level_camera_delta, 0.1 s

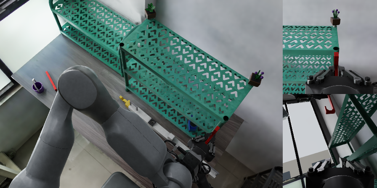R 198 1093 240, -44 -44 78, 73 33 60, 24. L 251 882 264, 57 51 64, 76 -3 -65, 11. Camera 1320, 0 90 43, 100 0 0

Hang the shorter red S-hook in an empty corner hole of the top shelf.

R500500500500500500500 L512499510502499499489
